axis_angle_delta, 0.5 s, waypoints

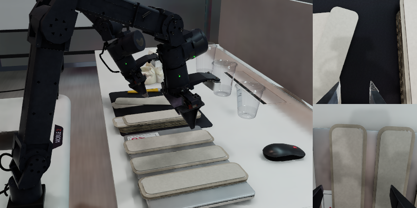R 375 -167 103, 24 3 -97, 10 -99 0, 81. L 319 117 67, 49 3 -87, 5 -100 0, 36. Camera 143 -899 475, 19 90 -40, 98 -21 0

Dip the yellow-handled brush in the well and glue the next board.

right position: -0.1 17.6 -2.0; rotation: 0.31 -0.17 -0.93 1.1; gripper: 8.0
left position: -3.6 15.3 -0.4; rotation: 0.02 -1.00 -0.10 25.2; gripper: 3.6
